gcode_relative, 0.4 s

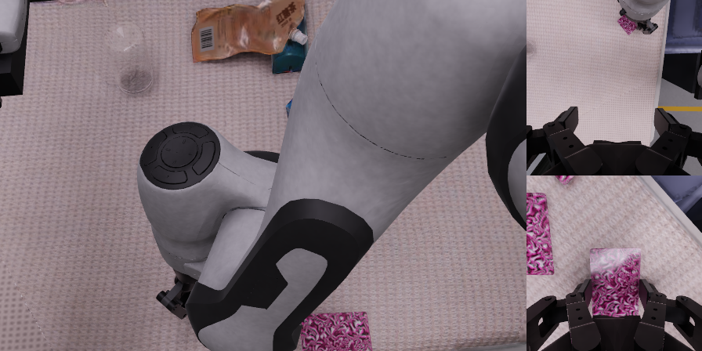R 290 79 16, -1 -1 -100, -67 74 0, 53. L 334 255 322, 2 0 -100, -100 1 -2, 85. Camera 5 44 815, 48 -6 -87, -11 -99 0

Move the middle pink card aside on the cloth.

T1 G91 G1 X-0.1 Y0.4 Z0.3 A0.0 B0.0 C0.0 S20.4
